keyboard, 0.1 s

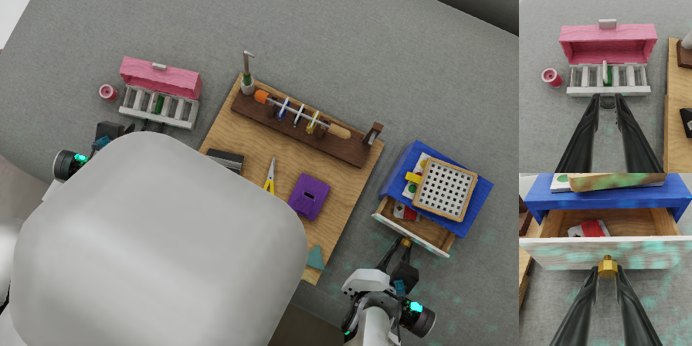R 214 967 44, 46 38 80, 86 3 -50, 14. L -180 924 211, 24 53 81, 97 -5 -25, 15. Camera 1007, 0 99 16, 100 0 0

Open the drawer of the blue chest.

R> a6 f1 s10 x14
